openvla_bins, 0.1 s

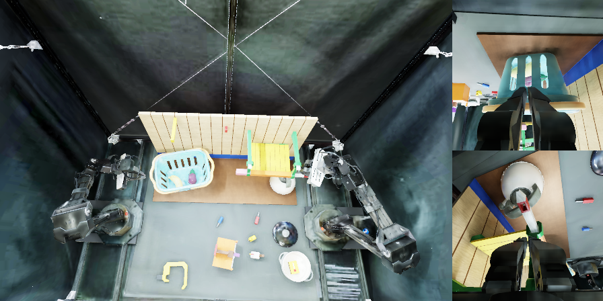R 303 83 1079, -43 24 87, -36 83 -42, 0. L -374 116 1169, 72 26 64, -4 -91 41, 0. Camera 1228, 2 -44 -90

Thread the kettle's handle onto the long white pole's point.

128 128 128 128 128 128 0 128 128 128 128 128 128 0
